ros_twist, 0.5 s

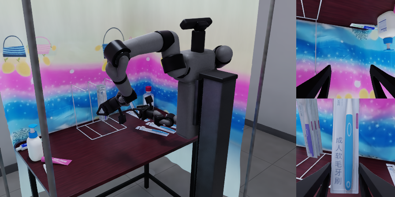R 420 18 162, 97 25 7, 25 -97 2, 39. L 353 298 242, 75 35 -57, -42 91 0, 55. Camera -844 991 811, 72 -61 -34, -65 -76 0

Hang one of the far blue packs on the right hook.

right_twist: {linear: {x: 0.019, y: -0.001, z: -0.010}, angular: {x: 0.01, y: -0.04, z: 0.03}}
right_gripper: {position: 0.035}
left_twist: {linear: {x: 0.000, y: 0.000, z: 0.000}, angular: {x: 0.00, y: 0.00, z: 0.00}}
left_gripper: {position: 0.056}
